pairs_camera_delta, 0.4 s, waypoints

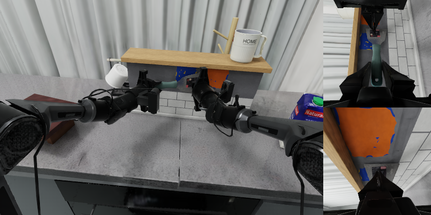R 122 -93 676, -19 -53 82, 0 84 54, 0. L -15 -78 664, 63 -38 68, -4 86 51, 27. Camera 503, 2 -82 -58

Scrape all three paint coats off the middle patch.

R: position x=-47 y=-1 z=+3 rotation rx=+0.9 ry=-3.5 rz=-0.6 | L: position x=-43 y=+7 z=-18 rotation rx=+3.1 ry=-1.7 rz=-1.1 grip=-27
